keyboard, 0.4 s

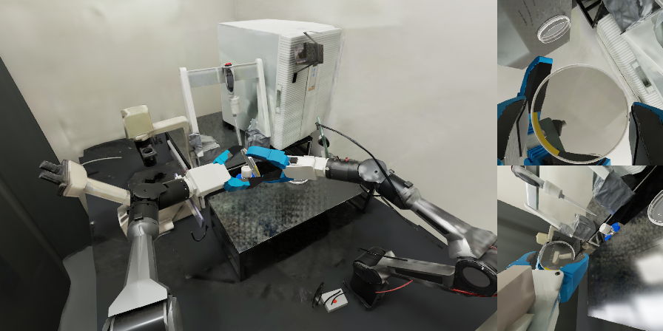R 21 448 616, -84 24 48, 39 89 23, 122. L 1 440 612, 70 20 68, -50 -54 68, 96. Camera 779, 0 59 81, 100 0 0

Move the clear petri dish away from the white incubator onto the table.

R> d35 f39 w44 i6 q1 l20 L> a35 f16 s19 i6 q3 j16 x11
